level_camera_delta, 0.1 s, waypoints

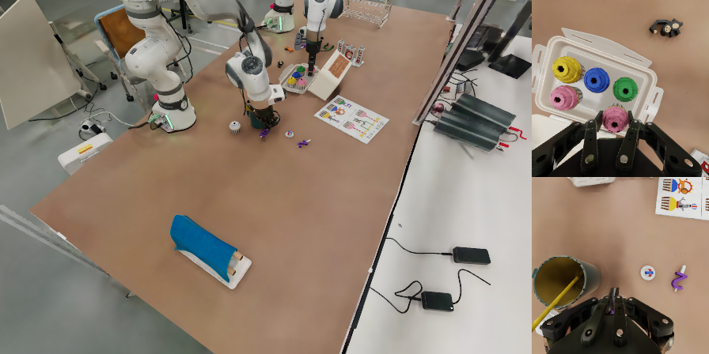R -10 810 865, 14 97 21, 84 0 -55, 7. L 217 816 1291, 0 100 1, 17 -1 99, 52. Camera 858, -2 81 59, 100 3 0

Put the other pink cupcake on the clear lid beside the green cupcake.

R499500501500499500493 L500512496499500500499
